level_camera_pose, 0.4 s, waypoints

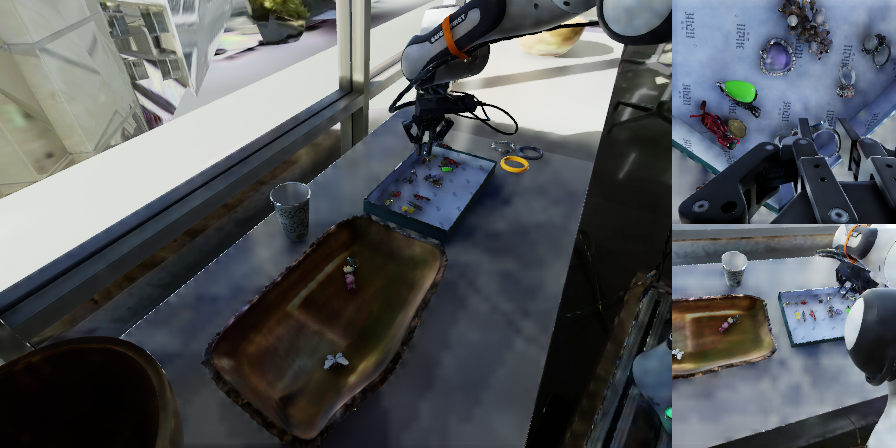R 222 508 881, 0 100 0, -100 0 -9, 24. Camera 574, -3 66 75, 100 4 0
R555627470500600500400500491024

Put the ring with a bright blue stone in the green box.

R555631470500600500400500491000
